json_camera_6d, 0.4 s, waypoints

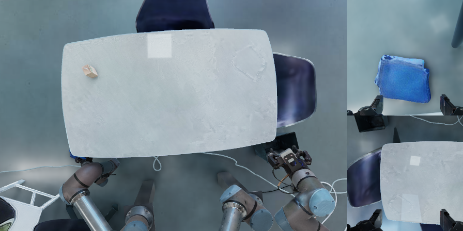R 441 135 1127, -7 -47 88, -99 12 -1, 87. L -688 341 2142, -38 -14 91, 84 35 40, 88. Camera 2284, 2 0 -100
{"right": {"position": [0.441, 0.135, 1.127], "rotation": [0.101, 0.874, 0.475, -0.993, 0.120, -0.011], "gripper": 0.087}, "left": {"position": [-0.688, 0.341, 2.142], "rotation": [0.380, -0.925, 0.012, 0.844, 0.353, 0.405], "gripper": 0.088}}

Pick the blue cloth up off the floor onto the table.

{"right": {"position": [0.441, 0.135, 1.127], "rotation": [0.101, 0.874, 0.475, -0.993, 0.120, -0.011], "gripper": 0.087}, "left": {"position": [-0.706, 0.339, 2.246], "rotation": [0.388, -0.922, 0.015, 0.841, 0.361, 0.404], "gripper": 0.088}}
